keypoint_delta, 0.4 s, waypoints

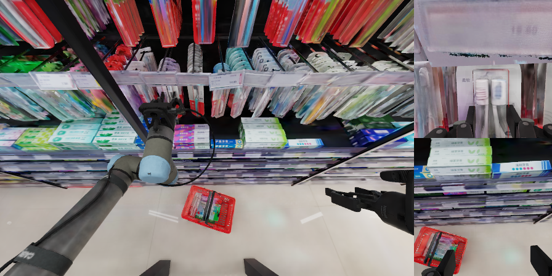R 414 441 88, 0 87 49, 100 -1 3, 87. L -146 354 418, -2 1 100, 100 0 2, 40. Camera 1507, 0 84 54, 100 0 0

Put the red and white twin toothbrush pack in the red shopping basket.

L504453431461557491541557493
